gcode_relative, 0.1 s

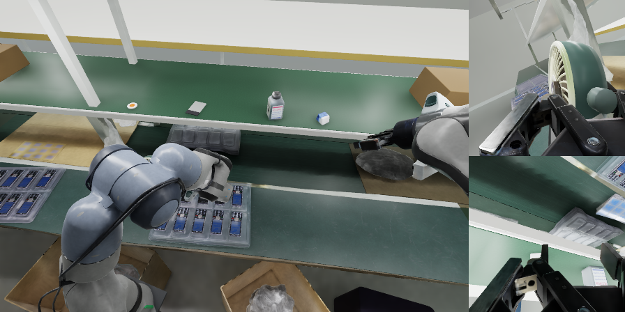R 585 -218 526, 44 46 -77, -72 69 0, 60. L 461 515 234, 0 99 12, 94 4 -35, 45. Camera 3 9 987, 63 21 -75, 33 -94 2

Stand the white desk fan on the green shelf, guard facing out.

T1 G91 G1 X0.0 Y0.0 Z0.0 A0.0 B0.0 C0.0 S59.6
T2 G91 G1 X0.9 Y-1.4 Z28.7 A-0.4 B0.0 C0.0 S4.6
